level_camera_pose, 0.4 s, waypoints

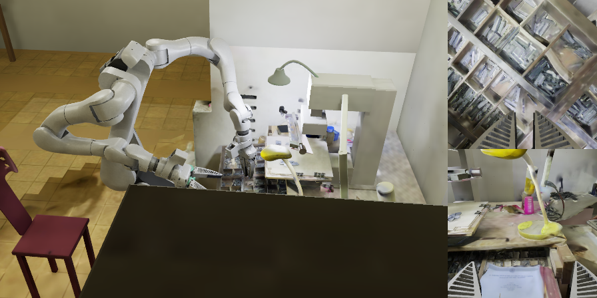R -26 1062 1300, 93 35 -9, -11 2 -99, 119. L 117 1296 1675, 13 99 -2, -60 9 80, 21. Camera 1217, 0 56 83, 100 0 0
R494766575593535491489502401119 L529824669513599498440509580021

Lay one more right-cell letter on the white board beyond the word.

L531834668513599498448509585009
